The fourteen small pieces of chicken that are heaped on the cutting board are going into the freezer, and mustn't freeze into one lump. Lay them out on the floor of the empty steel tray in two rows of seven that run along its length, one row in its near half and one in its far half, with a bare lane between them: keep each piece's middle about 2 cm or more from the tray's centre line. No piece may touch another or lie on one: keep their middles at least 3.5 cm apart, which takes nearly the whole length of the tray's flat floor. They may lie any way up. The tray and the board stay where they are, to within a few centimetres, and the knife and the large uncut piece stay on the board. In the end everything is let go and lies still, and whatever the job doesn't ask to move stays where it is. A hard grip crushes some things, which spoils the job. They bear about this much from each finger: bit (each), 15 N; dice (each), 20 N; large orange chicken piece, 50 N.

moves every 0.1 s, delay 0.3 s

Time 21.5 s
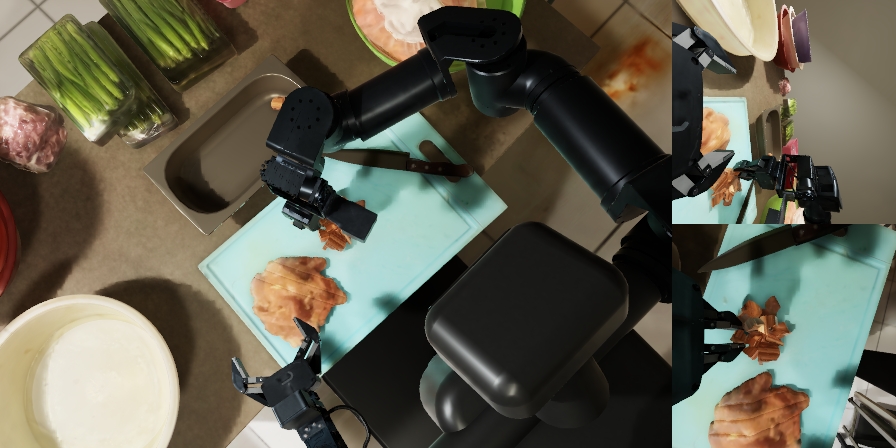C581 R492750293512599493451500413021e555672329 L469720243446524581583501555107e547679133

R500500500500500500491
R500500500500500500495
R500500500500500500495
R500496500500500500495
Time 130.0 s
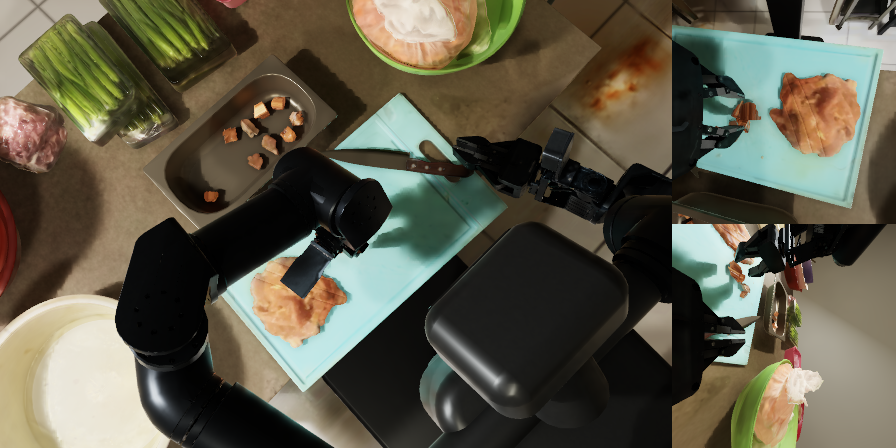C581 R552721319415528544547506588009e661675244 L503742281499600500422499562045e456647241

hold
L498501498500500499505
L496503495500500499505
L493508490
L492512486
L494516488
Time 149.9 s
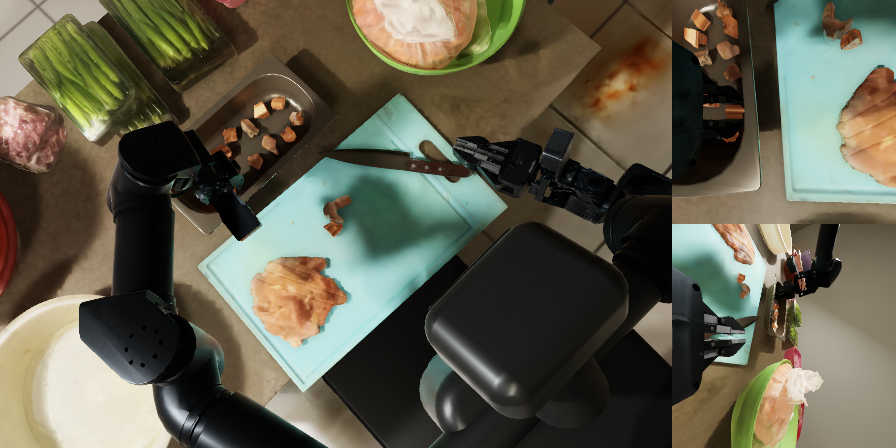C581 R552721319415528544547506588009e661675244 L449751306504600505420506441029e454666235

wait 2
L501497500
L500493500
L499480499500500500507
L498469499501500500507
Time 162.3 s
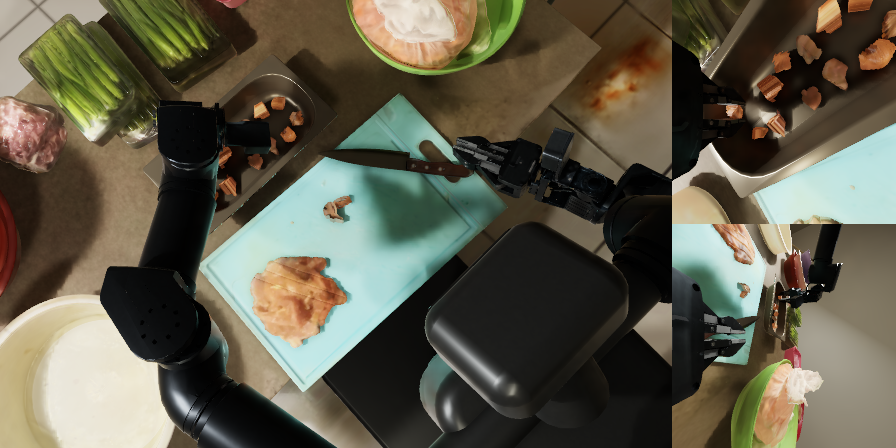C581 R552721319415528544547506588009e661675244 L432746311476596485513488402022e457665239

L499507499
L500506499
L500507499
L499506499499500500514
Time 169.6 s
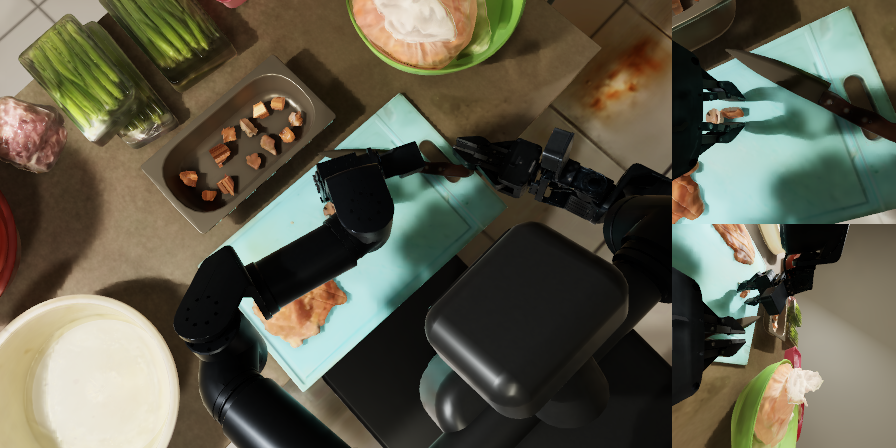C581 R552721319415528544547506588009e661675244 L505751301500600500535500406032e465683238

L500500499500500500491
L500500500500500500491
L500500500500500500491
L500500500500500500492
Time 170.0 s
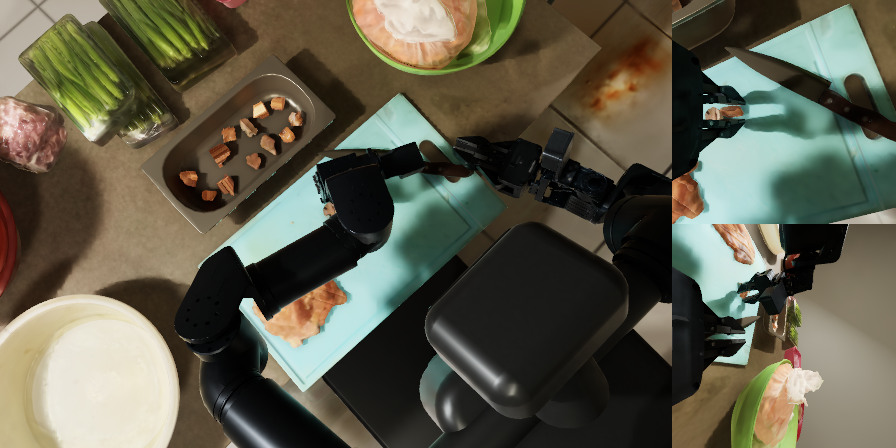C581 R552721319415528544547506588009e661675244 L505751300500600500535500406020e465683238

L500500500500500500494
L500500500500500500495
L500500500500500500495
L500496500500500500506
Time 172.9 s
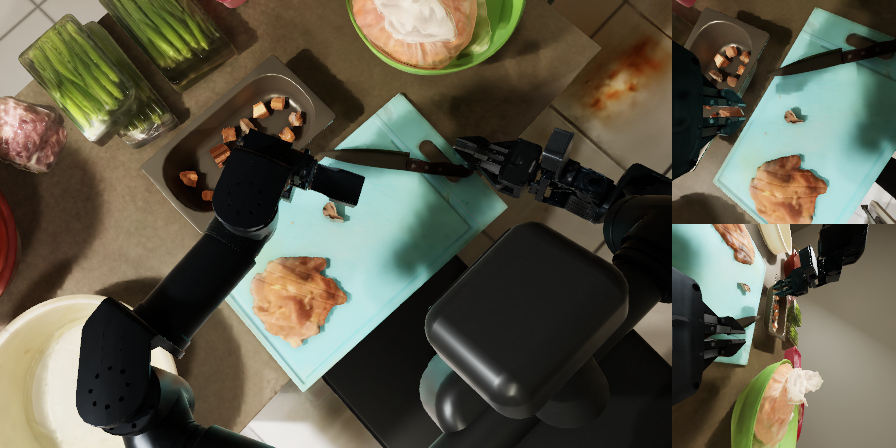C581 R552721319415528544547506588009e661675244 L474731305497600507464505407015e446661223

L466500509502514503500
L470500507501510503500
L471500508501511504500
L469501510502515504500
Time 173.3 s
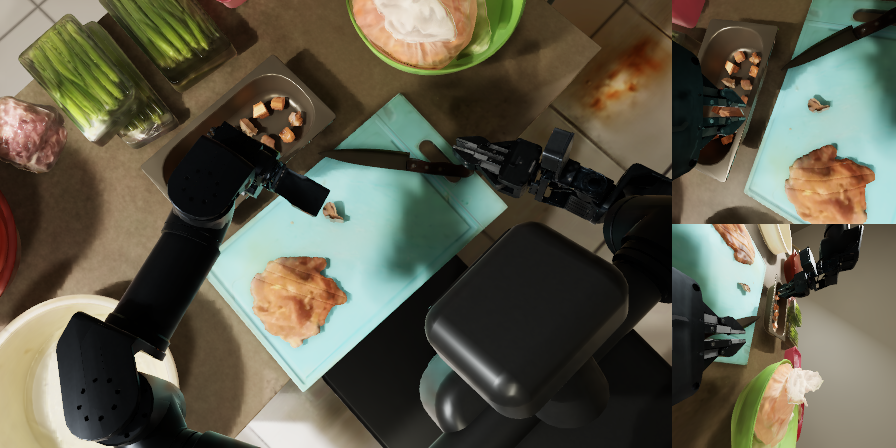C581 R552721319415528544547506588009e661675244 L462731308495599511446506416015e445658222

L471500508502510504500e503498508
L471500508501510504500e505499510
L471502511502514503500
L474501508501510503500
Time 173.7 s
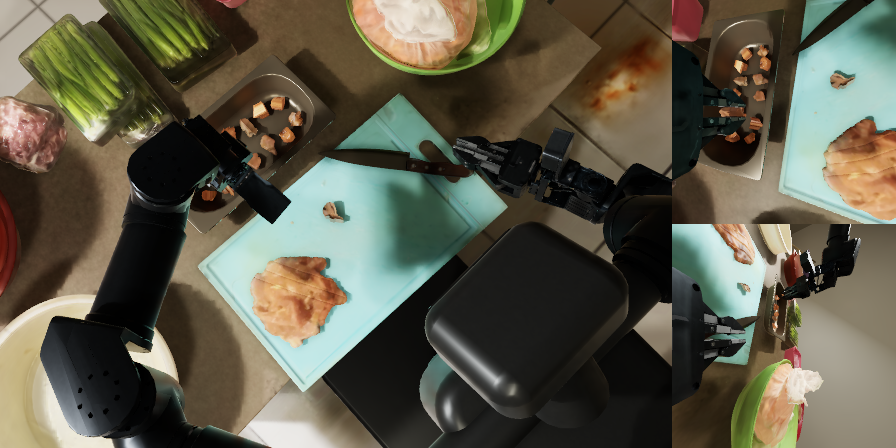C581 R552721319415528544547506588009e661675244 L450731311491599515433505426015e446655225

L478508507501507503500
L479518509501508503500
L484527507500505502500
L493528505
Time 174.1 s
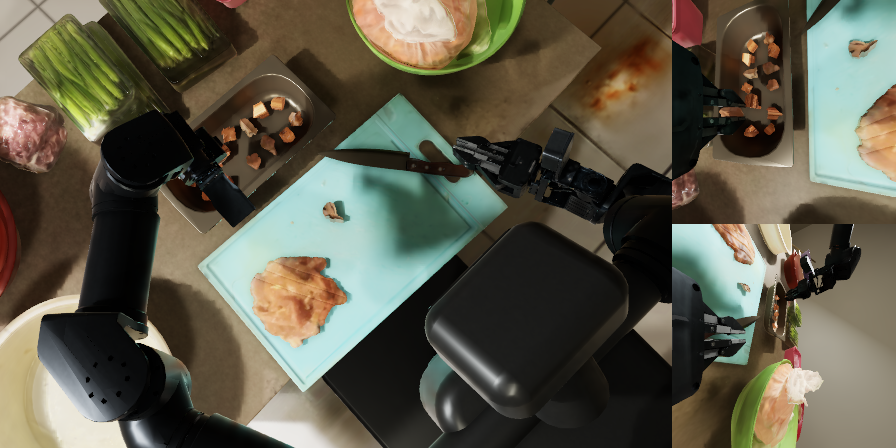C581 R552721319415528544547506588009e661675244 L439734316491598519420504440015e450655231

L498526503
L499517501
L499514501
L499514501
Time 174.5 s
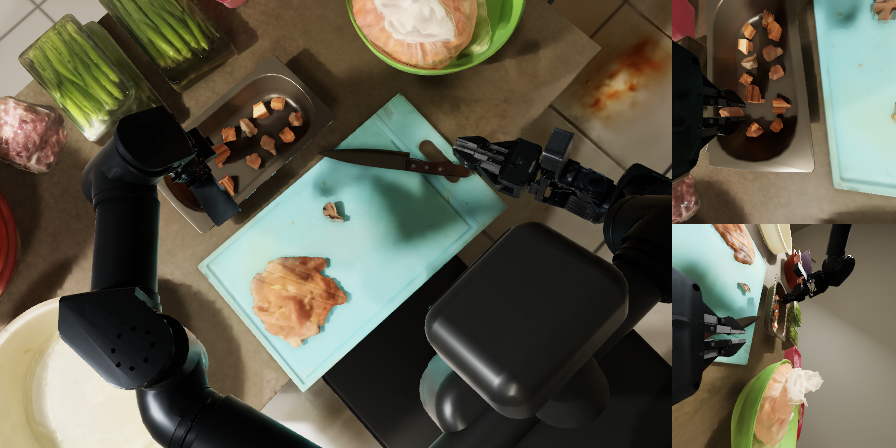C581 R552721319415528544547506588009e661675244 L436742318490597520419504442015e453657236

L500514501
L500511500
L500510501
L500508500
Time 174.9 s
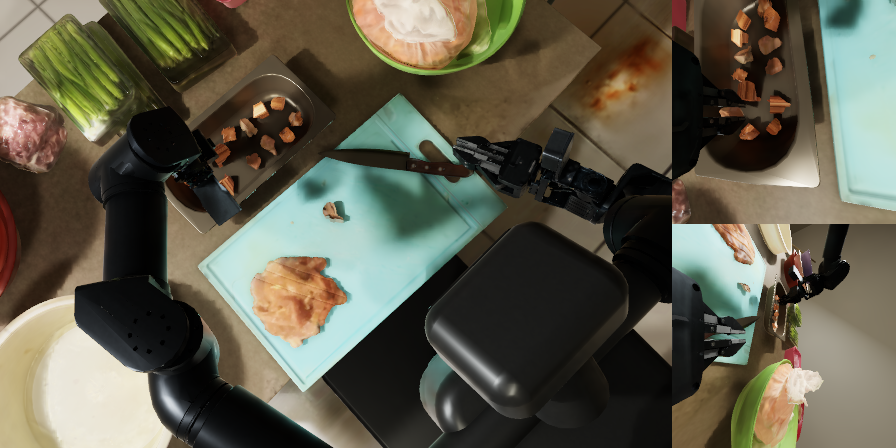C581 R552721319415528544547506588009e661675244 L435747319490597520419504442015e456659239

L500508500
L499508500
L500507500
L501505499499501501514
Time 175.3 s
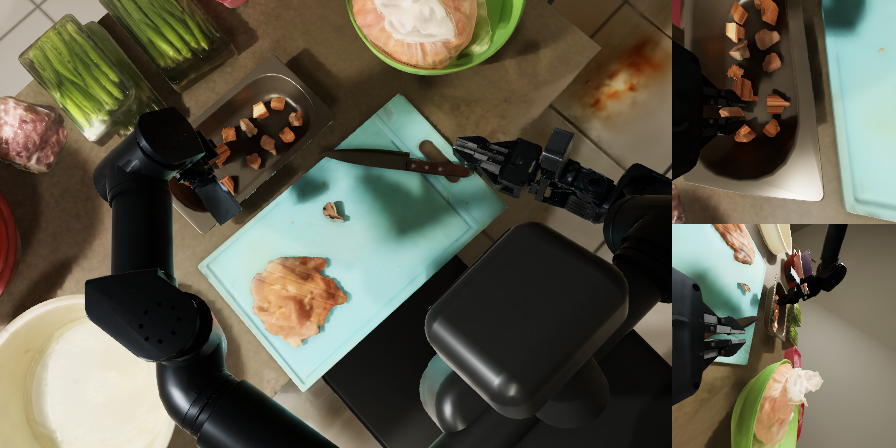C581 R552721319415528544547506588009e661675244 L435749319490597520419504442015e457661241

L501504499499501501506
L501503499
L501502500
hold
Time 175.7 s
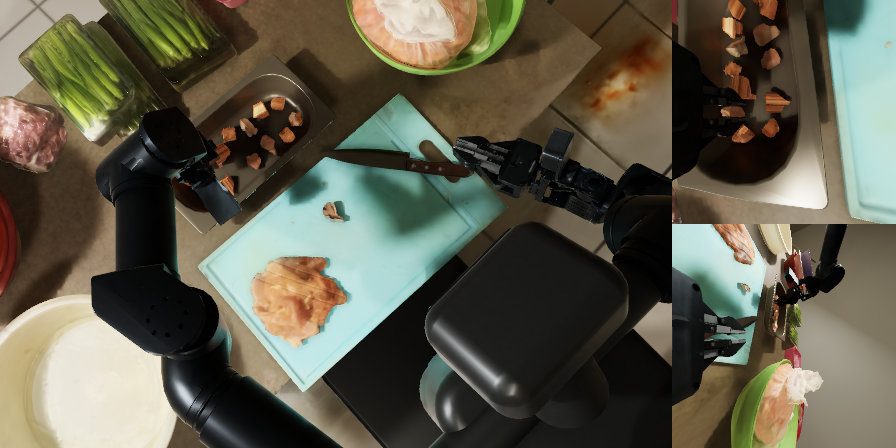C581 R552721319415528544547506588009e661675244 L435751319490598520418503442023e459662242

hold
hold
hold
hold
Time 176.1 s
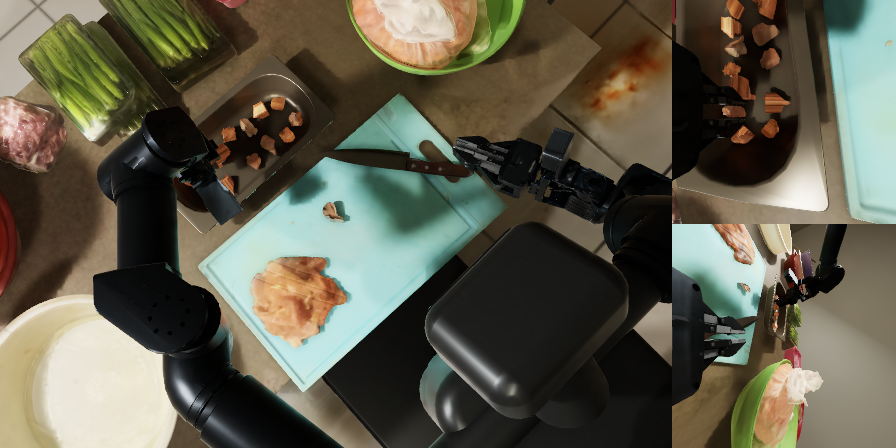C581 R552721319415528544547506588009e661675244 L435751319489598519418502443021e458661242

hold
L500497499
L501494498
L502486498500501500500
L503480499500503500500
L507482501499508500500
L510486502498512501500
L514492503496516502495
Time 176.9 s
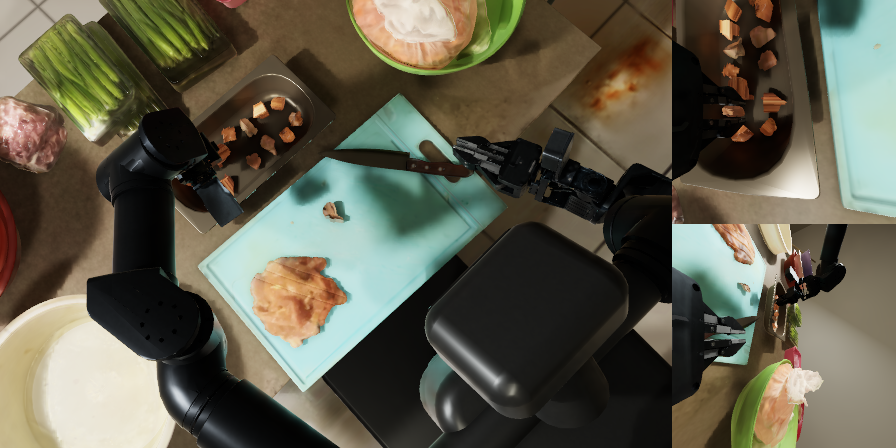C581 R552721319415528544547506588009e661675244 L436748318490598518417502444021e458660241

L515495504495518502495
L515496505495519502493
L514496504496519502495
L514497504496519501493
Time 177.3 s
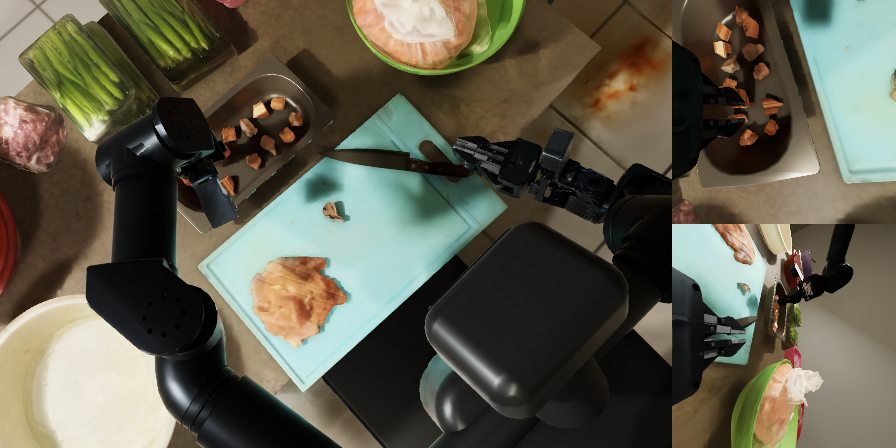C581 R552721319415528544547506588009e661675244 L442745318493599515407499464018e460656245

L515497503496520501495
L515497504496519501500
L514498503496519501500e510497508
L512503504497516501500e508504506
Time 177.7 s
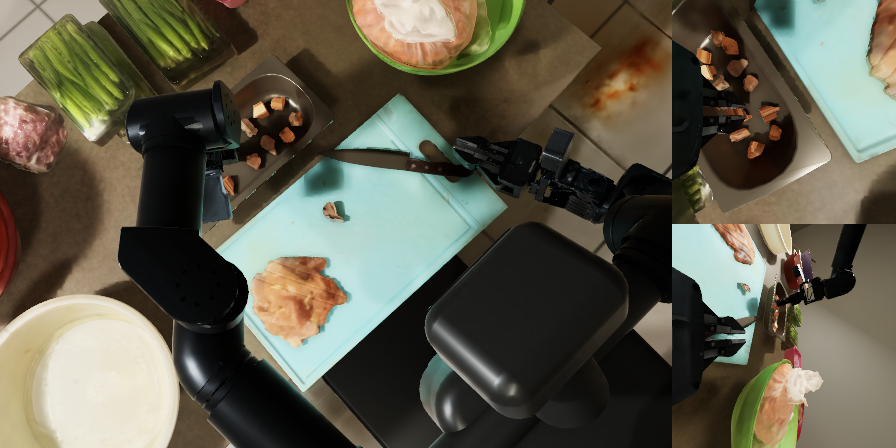C581 R552721319415528544547506588009e661675244 L448745320495599511400496491009e465653251

L514508504498512499500
L511515502499507499500
L510519502499503498500
L509516501
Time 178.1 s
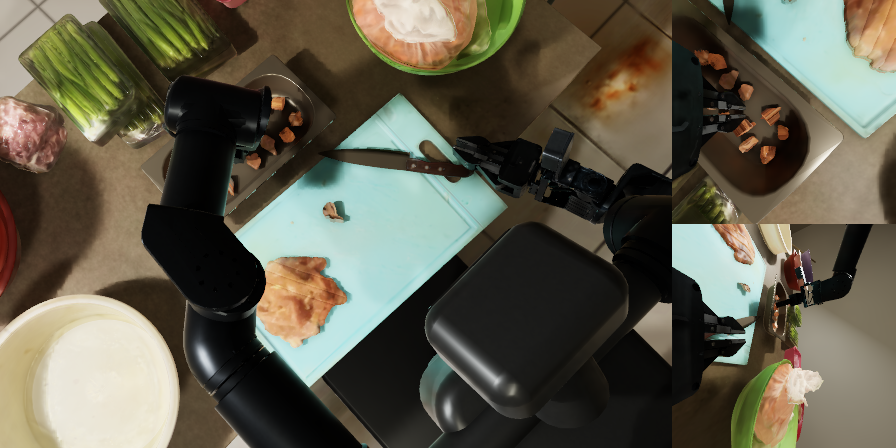C581 R552721319415528544547506588009e661675244 L451746321495600507401494514008e469654253

L515513501500499496500
L513506501
L512502500
L509499500
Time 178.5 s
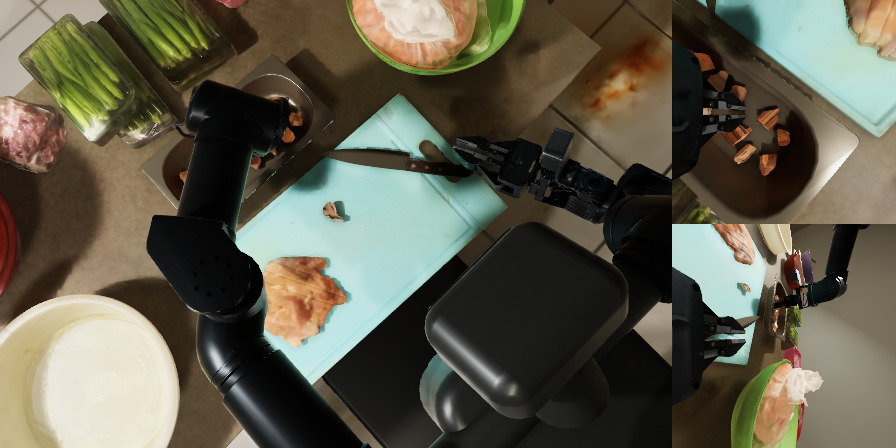C581 R552721319415528544547506588009e661675244 L454751321496600506402495517008e470660253

L507499500
L501498500
L499497500
L496493501
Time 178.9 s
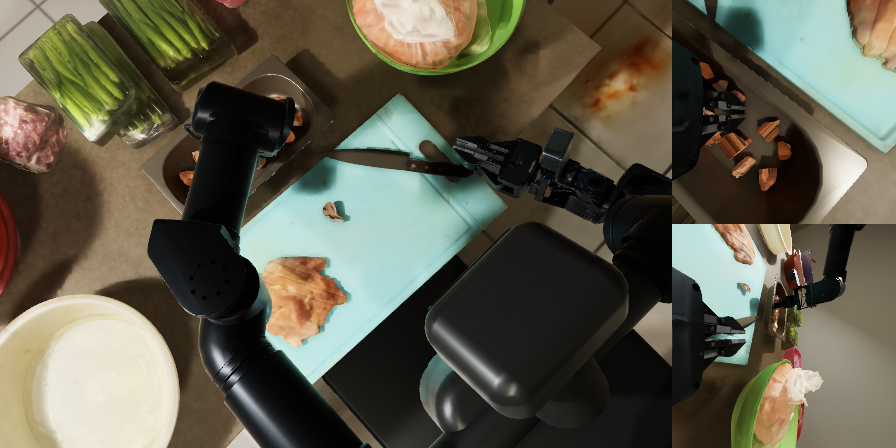C581 R552721319415528544547506588009e661675244 L457752321497600506401496517008e470662253

L493488501
L491484501
L490483501
L493486502
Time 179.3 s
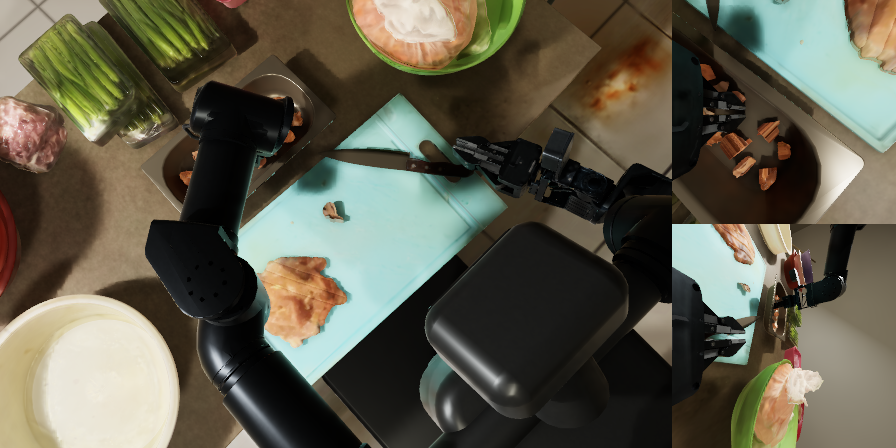C581 R552721319415528544547506588009e661675244 L456750321498600506401497517008e469661252

L494489501
L497494500
L498497500
hold
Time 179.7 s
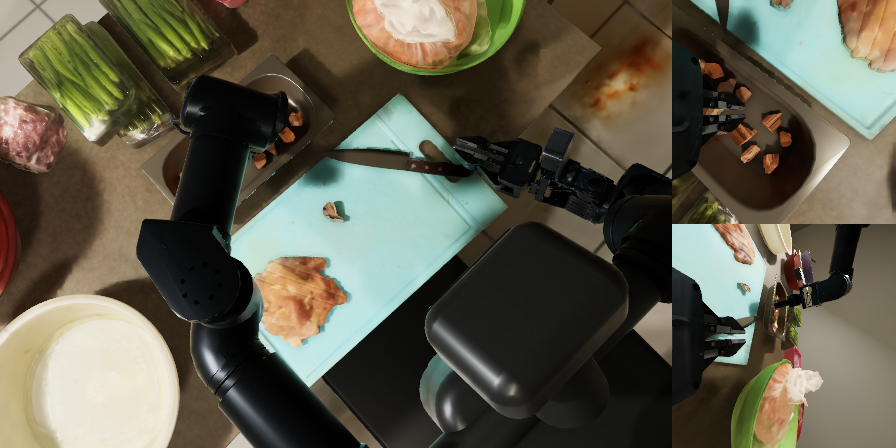C581 R552721319415528544547506588009e661675244 L454745321498600506401497517008e468658252

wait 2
L500495501
L500492500
L501483500
L502475499501499500500
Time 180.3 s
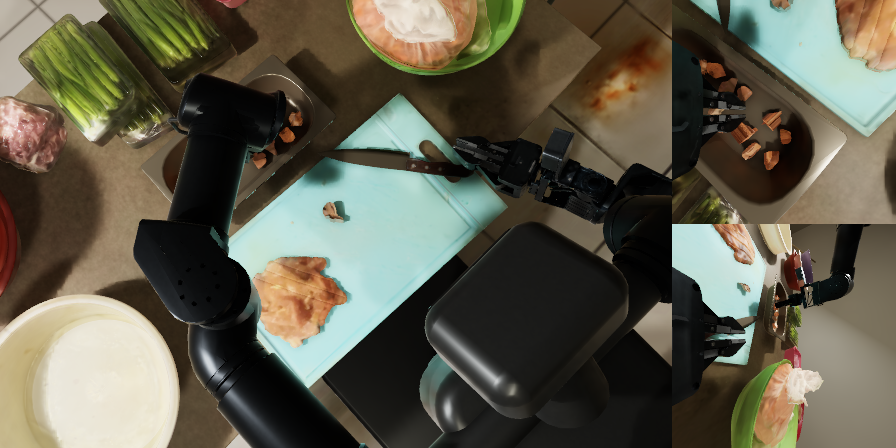C581 R552721319415528544547506588009e661675244 L453744320497600506401497517008e468657252

L507474497501494500505
L512477494500491499505
L522487491500487497508e494503494
L526495488500483497506e491513490
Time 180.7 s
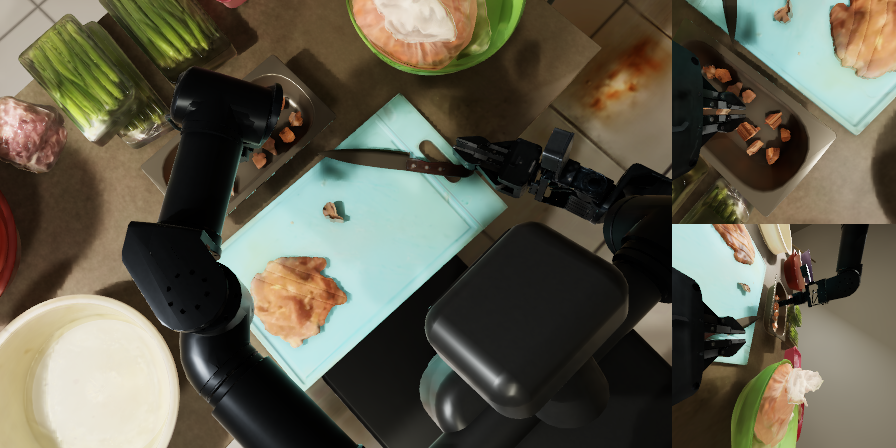C581 R552721319415528544547506588009e661675244 L455735319496600505401495511010e465655250

L524500485500480498508
L528501483499478498506e480524475
L531501480499475497508e475523467
L531502475497474498505e473521463
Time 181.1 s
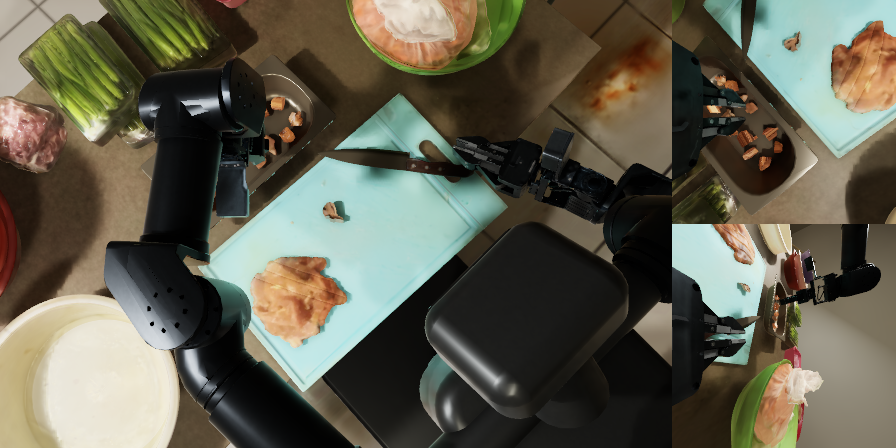C581 R552721319415528544547506588009e661675244 L462733316497600505400497496018e462657246

L531507470495475498507e477522464
L530511474496481498505
L529510482498483498508
L529511483499483498506
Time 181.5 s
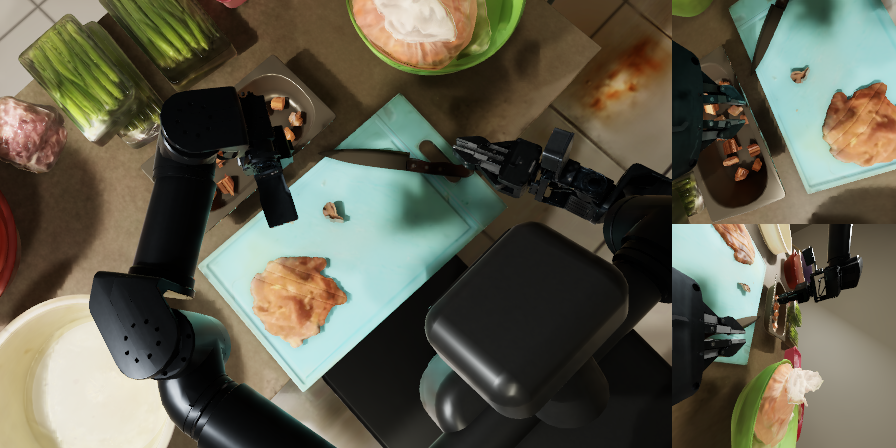C581 R552721319415528544547506588009e661675244 L474732309498600504407499463026e455664237

L528513484499484498508
L524512486499486498505
L519509489499489499500
L515507491500491499505
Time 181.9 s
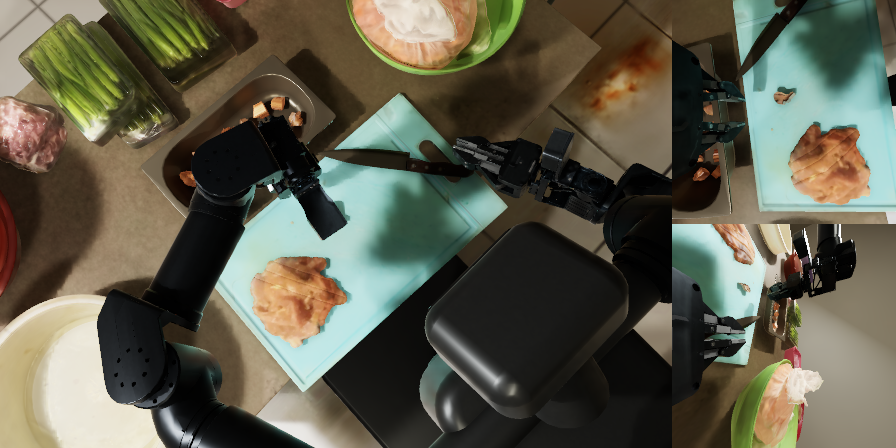C581 R552721319415528544547506588009e661675244 L484737303499600501419500441035e452671228

L512506493500493499500
L509505494499494500500e498498498
L508504496499495500500e498495501
L506503496500496500500
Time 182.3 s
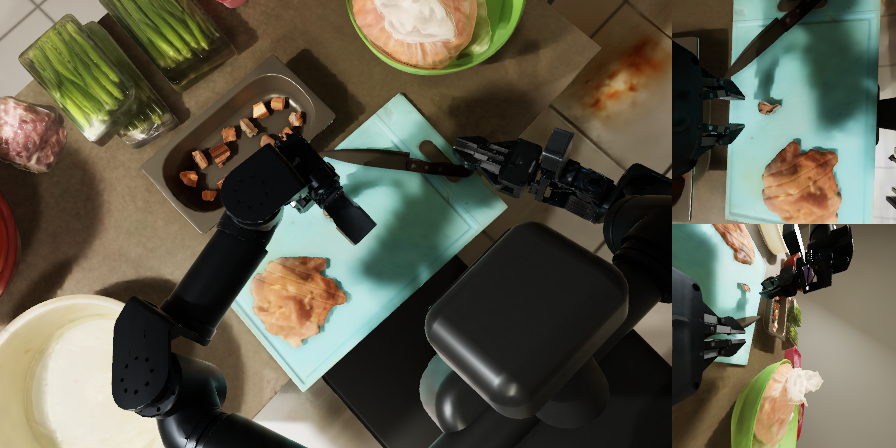C581 R552721319415528544547506588009e661675244 L490740300500600501428500430041e452676225

L505502497500497500500
L505503497500497500500
L506504497500496500500
L506504496499496500500e499497501
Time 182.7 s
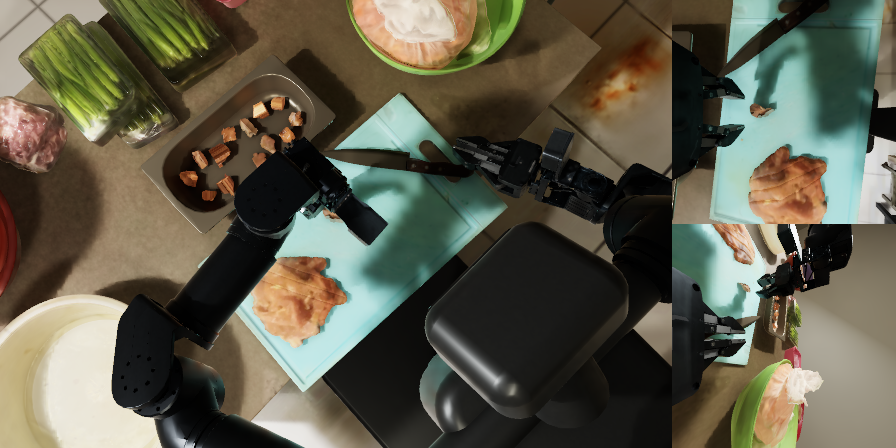C581 R552721319415528544547506588009e661675244 L493741298500600500433500426042e452676224

L503503497e498494502
hold
hold
hold
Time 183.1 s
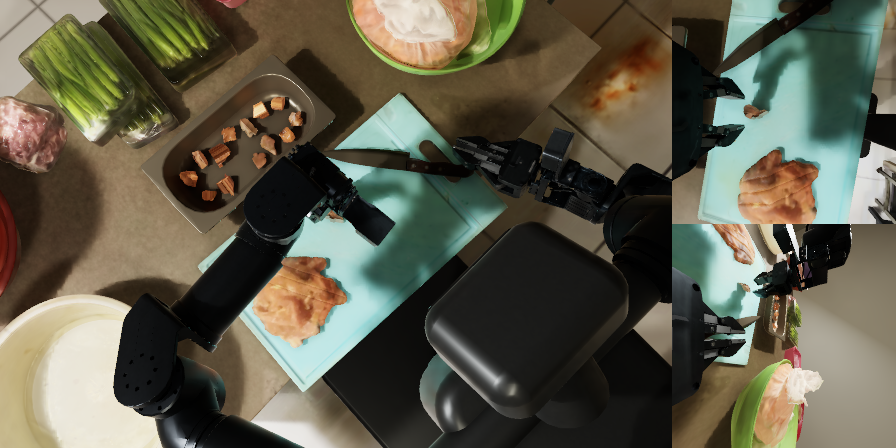C581 R552721319415528544547506588009e661675244 L495742297500600499437499423042e452676224

hold
L502503499
L504506498
L505512496
L506517495
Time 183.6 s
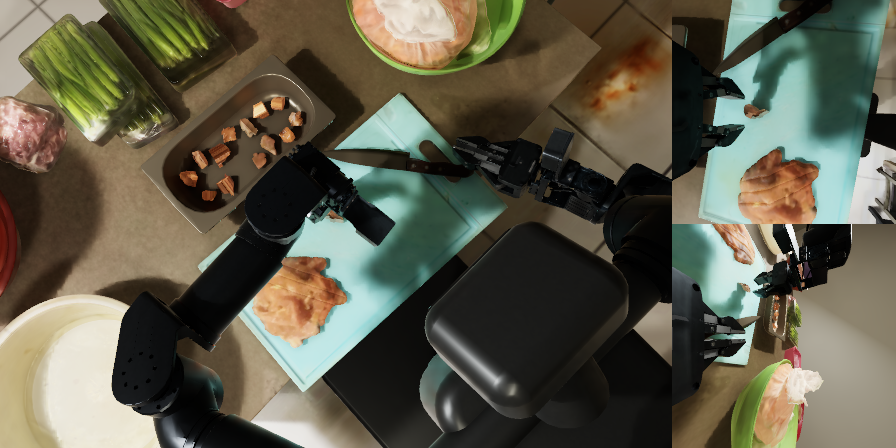C581 R552721319415528544547506588009e661675244 L495742297500600499437499423042e452676224

L504519496
L502518497
L500513498
L501509499
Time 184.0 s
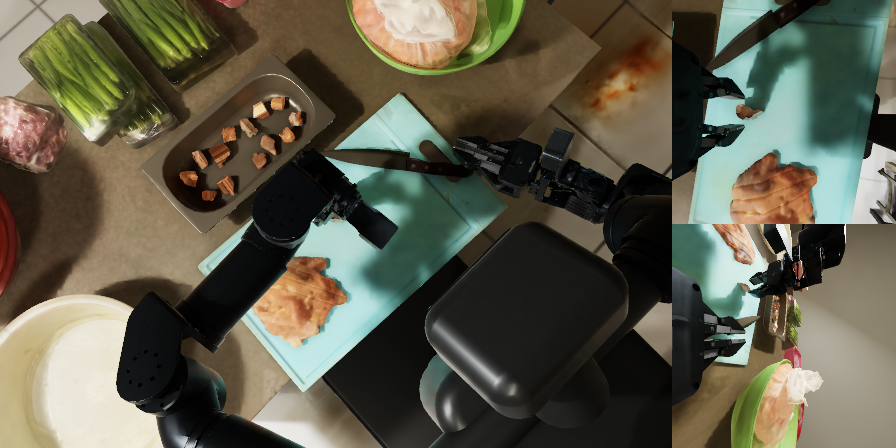C581 R552721319415528544547506588009e661675244 L497747296500600500437500423042e452677224

L500505500500501500495
L500503499500501500495
L499502499500500500491
L499501500500500500491
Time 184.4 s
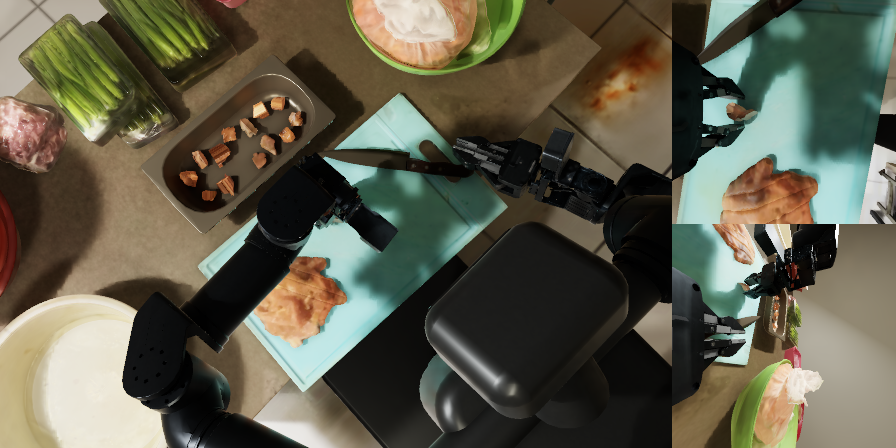C581 R552721319415528544547506588009e661675244 L497751296500600500436500423041e453679224

L499501500500500500491
L499501500500500500491
L499501500500499500491
L500501499500499500491
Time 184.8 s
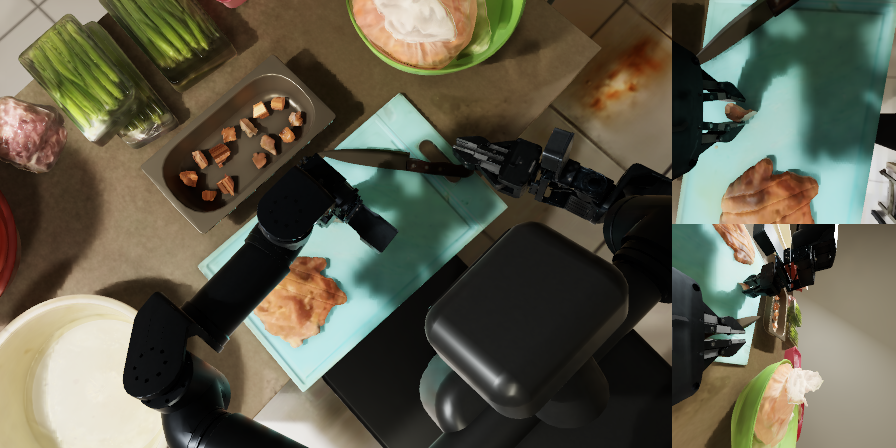C581 R552721319415528544547506588009e661675244 L497751296500600500436500423029e453679224

L500500499500500500495
L500500499500500500495
L500497500500500500495
L500494500500500500506
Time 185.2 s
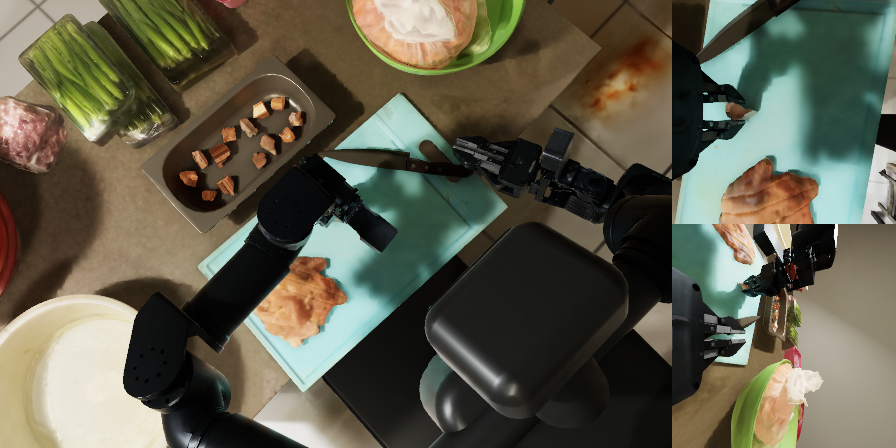C581 R552721319415528544547506588009e661675244 L497751296500600500436500423026e453679224

L496484502500499500500
L493476505501497500500
L484469510502494501500
L478467512502492501500e491480500
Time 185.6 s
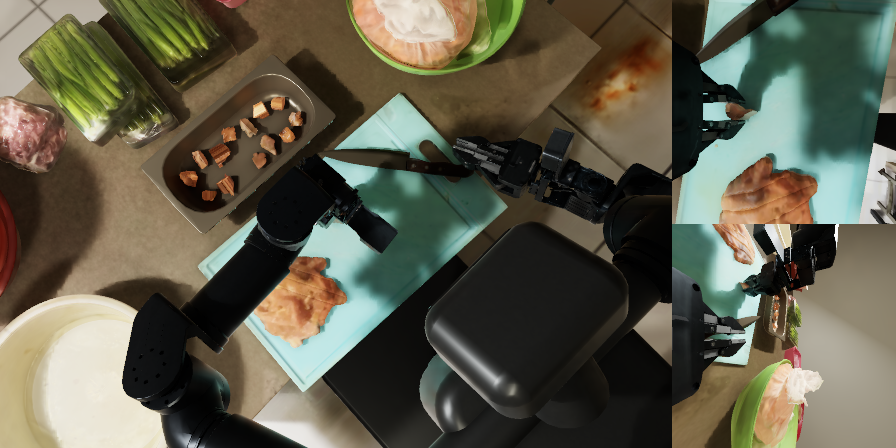C581 R552721319415528544547506588009e661675244 L497749295500600499437499423026e452678224

L473467515502491502500e491478500
L472468515503491502500
L480477511502493501500
L486484508501496501500
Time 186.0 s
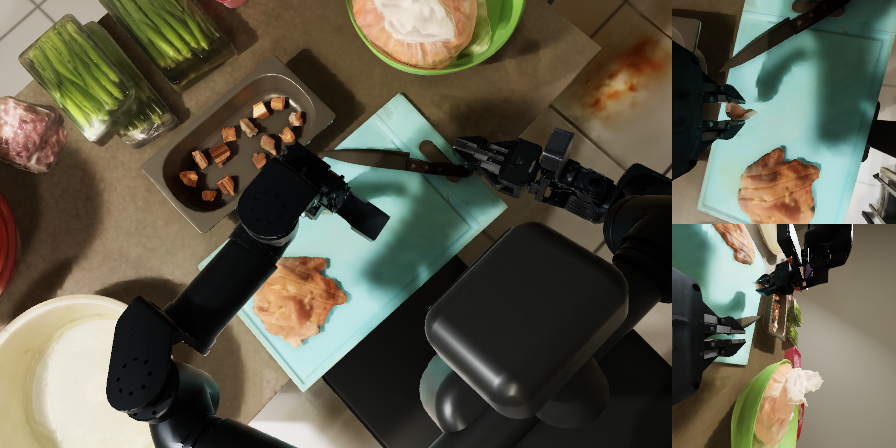C581 R552721319415528544547506588009e661675244 L489738299499600500445500417026e450673223

L494492504
L498496503e499493502
L501498501e499494501
L500498501
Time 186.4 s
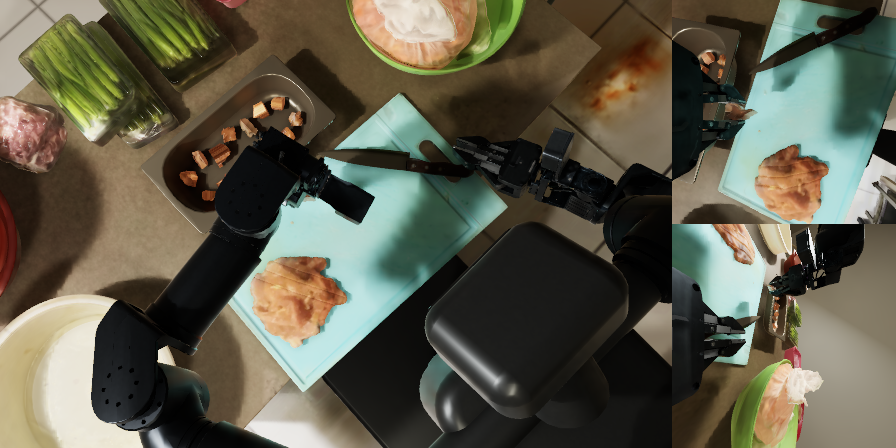C581 R552721319415528544547506588009e661675244 L483732302498600502450500413026e448669223

L501498501
L501499501
L501499501
hold
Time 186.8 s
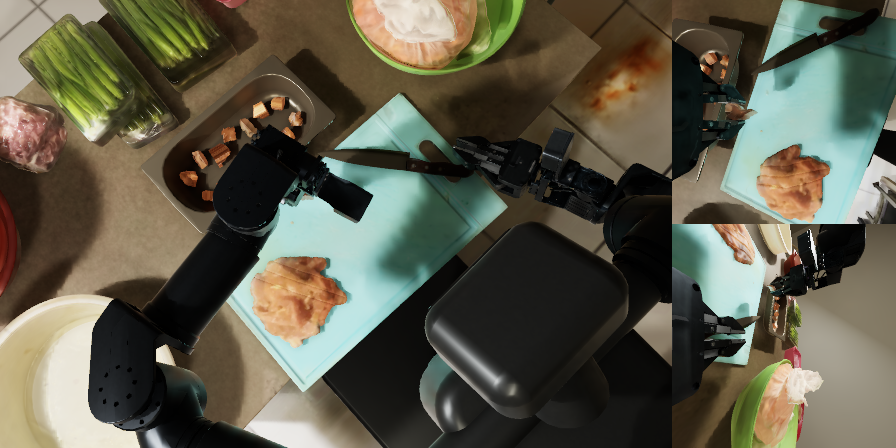C581 R552721319415528544547506588009e661675244 L483731302498600502450500413026e448667223

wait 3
L495500503500501500500
L490500505501503500500
L477500510501506501500
L467500514500508502500
L472500512500505502500
L474500512500506501500
L470501513500509501500
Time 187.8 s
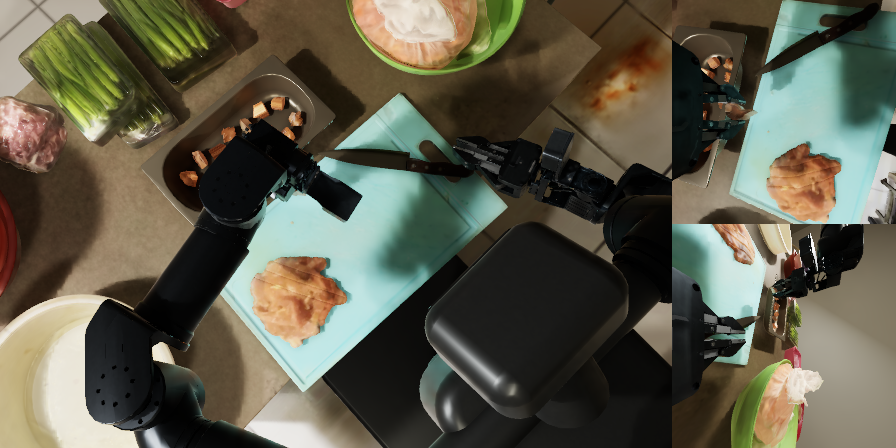C581 R552721319415528544547506588009e661675244 L476731306497600503443501418026e448665225

L466499514500507502500
L466503514500507502500
L466507515501508502500
L474506510500505502500
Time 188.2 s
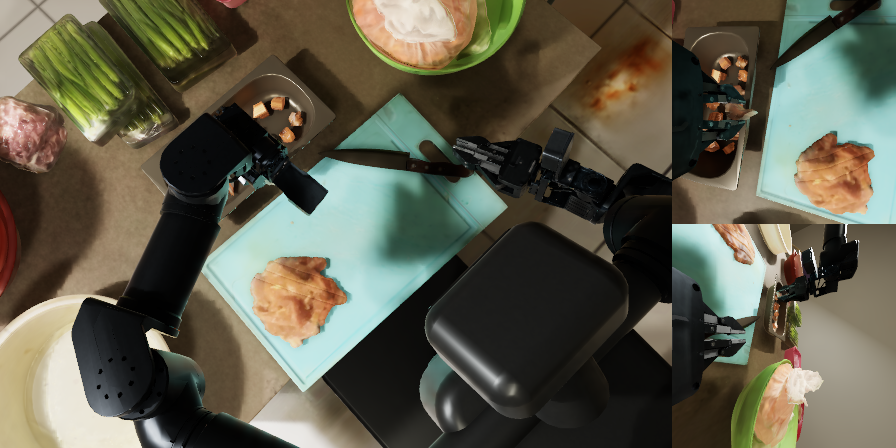C581 R552721319415528544547506588009e661675244 L465731311496600504434500425026e450662229

L483514507499503501500
L487524506500503501500
L491520502
L496519499
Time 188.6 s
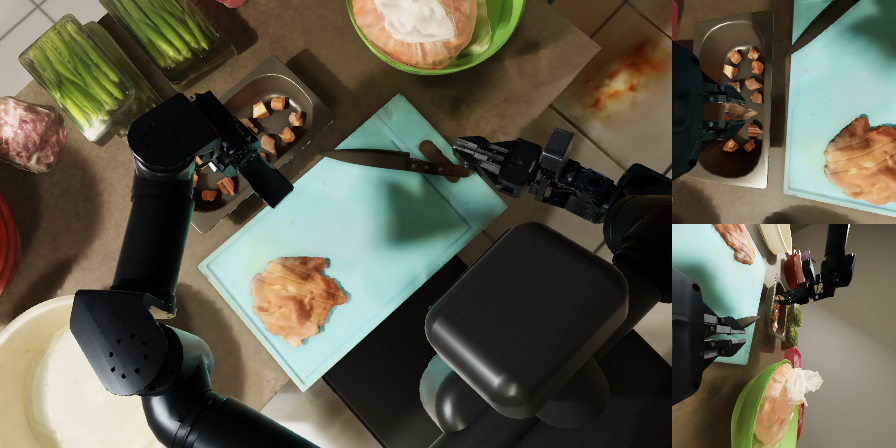C581 R552721319415528544547506588009e661675244 L456734316495600505427500432026e453661235

L498520500
L499522498
L499517498
L499513498
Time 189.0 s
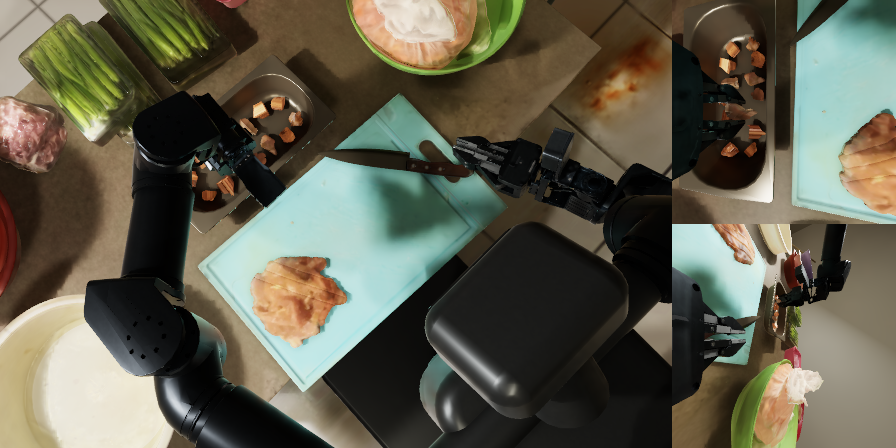C581 R552721319415528544547506588009e661675244 L453742317495600506426500432026e456663239

L499512498
L499511499
L499510499
L499508499
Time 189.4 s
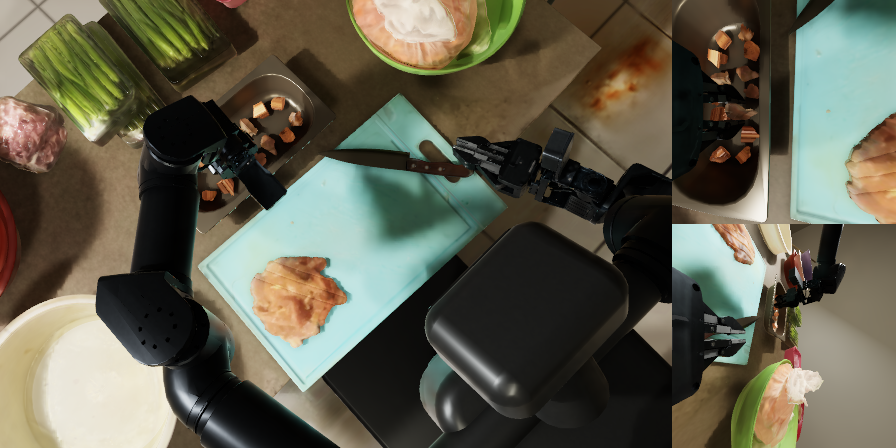C581 R552721319415528544547506588009e661675244 L453748317495600505426500432026e458665240

L499508498
L499507498
L499506498499500500514
L499504498499500500505
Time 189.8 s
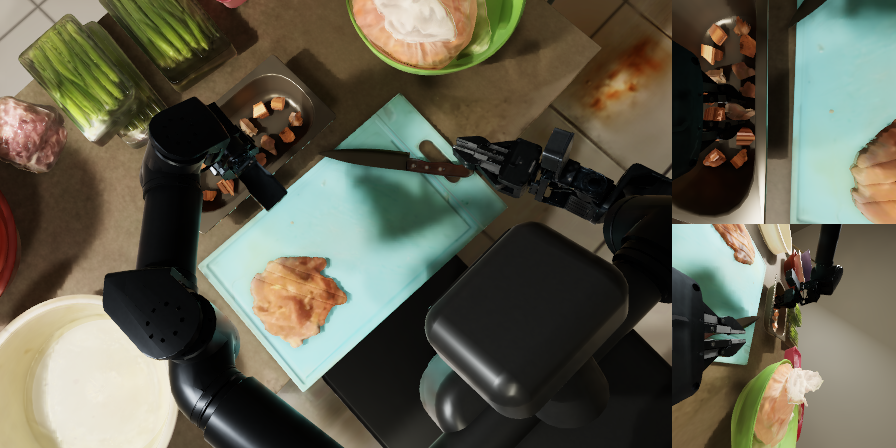C581 R552721319415528544547506588009e661675244 L453750317495600505426500432026e459666241

L499503498
L499502498
L499502498
hold
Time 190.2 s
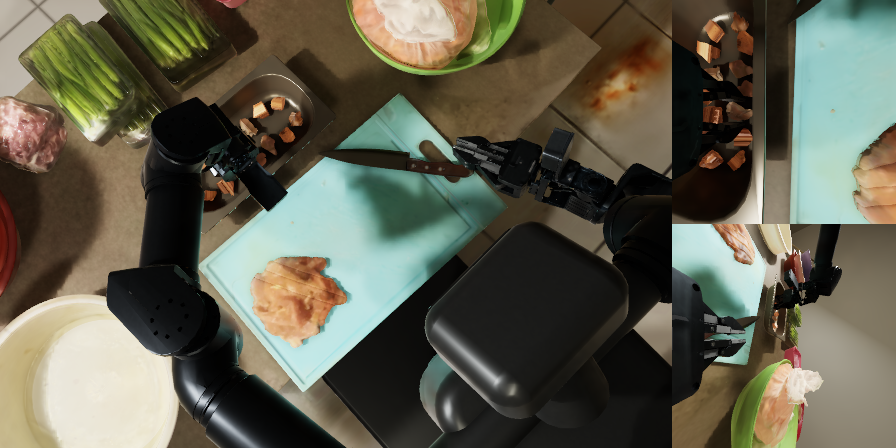C581 R552721319415528544547506588009e661675244 L453751317495600505426499432032e460667242

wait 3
L500497500
L501494500
L501486500500499500500
L500480501501498500500
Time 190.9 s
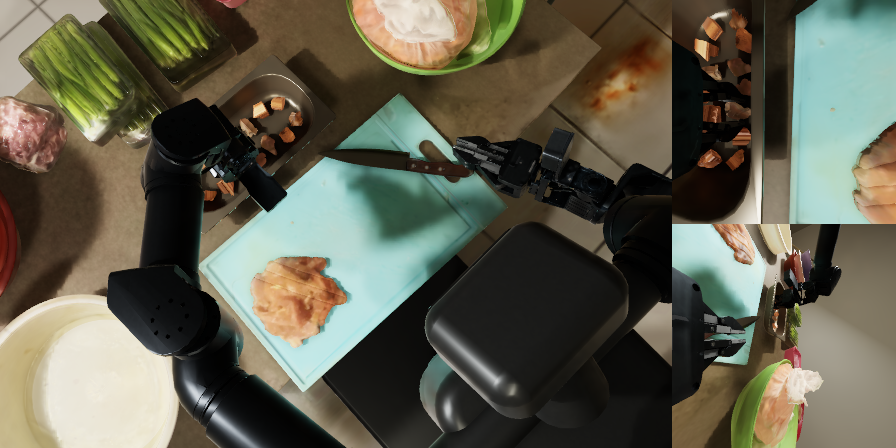C581 R552721319415528544547506588009e661675244 L453752316495600504426499432031e459666241

L501481504501493499500
L502485505501489499500
L504492506501485498500
L505498506500483498500
